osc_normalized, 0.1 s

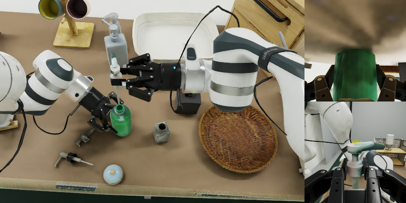R 381 89 328, -7 100 0, 100 7 1, 31. L 392 97 32, -38 -75 -53, 89 -45 -1, 70. Camera -3 1 851, 52 -1 -86, 4 -100 4

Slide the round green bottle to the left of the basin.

[-0.001, -0.003, 0.004, 0.000, 0.000, 0.000, 1.00, 0.000, 0.000, 0.000, 0.000, 0.000, 0.000, 0.32]
